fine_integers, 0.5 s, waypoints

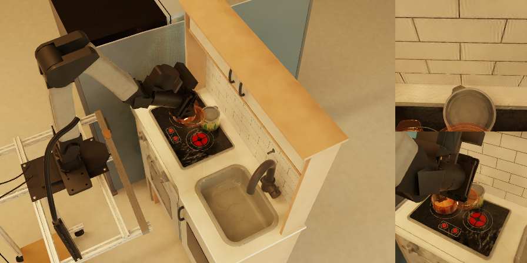R 396 16 100, 81 3 -58, 4 -100 0, 20. Camera 24 -766 1139, 27 54 -80, 89 -45 0
39599,1619,10016,-27830,-574,-14273,2025

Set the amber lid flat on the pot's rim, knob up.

38545,6905,9337,-27280,-2458,-13690,532
